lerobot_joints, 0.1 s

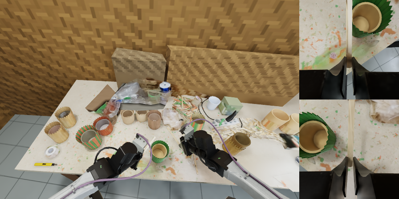R joints 34 68 47 -16 -2 -1, 284 -111 157, 64 47 -60, 59 -81 0, 10. L joints -47 54 45 -30 -8 -8, 206 117 170, 62 -46 -63, -58 -81 2, 10. Camera -43 65 870, 68 1 -73, 4 -100 2
{"right_j1.pos": 34.5, "right_j2.pos": 68.4, "right_j3.pos": 47.4, "right_j4.pos": -16.0, "right_j5.pos": -1.5, "right_j6.pos": -1.2, "right_grip.pos": 11, "left_j1.pos": -47.2, "left_j2.pos": 54.2, "left_j3.pos": 44.8, "left_j4.pos": -30.2, "left_j5.pos": -8.2, "left_j6.pos": -8.2, "left_grip.pos": 12}

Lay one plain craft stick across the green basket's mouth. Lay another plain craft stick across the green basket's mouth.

{"right_j1.pos": 32.9, "right_j2.pos": 71.5, "right_j3.pos": 53.3, "right_j4.pos": -18.8, "right_j5.pos": -7.1, "right_j6.pos": -6.3, "right_grip.pos": 0, "left_j1.pos": -53.4, "left_j2.pos": 61.2, "left_j3.pos": 50.5, "left_j4.pos": -31.5, "left_j5.pos": -12.8, "left_j6.pos": -13.5, "left_grip.pos": 0}
